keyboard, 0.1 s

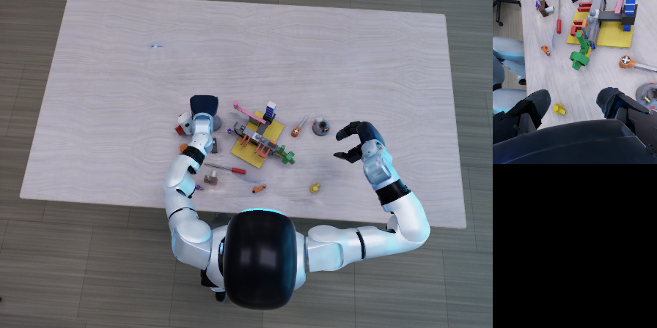R 262 806 242, -67 74 -5, 25 29 92, 50, tips -20 60 129, -19 119 127, -51 51 53. L -116 932 378, -1 100 0, 20 1 98, 29, tips 3 64 127, 4 100 132, 43 43 56. Camera 996, 0 97 23, 100 0 0

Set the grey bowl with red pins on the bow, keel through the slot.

R> z7 L> d1 z6
